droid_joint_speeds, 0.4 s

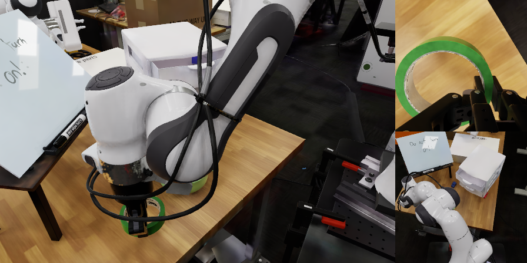R joints 36 36 5 -106 -3 142 0, 481 413 87, -2 -1 -100, -65 76 1, 14. Camera 189 676 599, 42 -70 -57, -86 -51 0

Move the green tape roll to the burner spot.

[-0.01, 0.06, 0.01, 0.03, -0.01, 0.02, -0.01, 1.00]
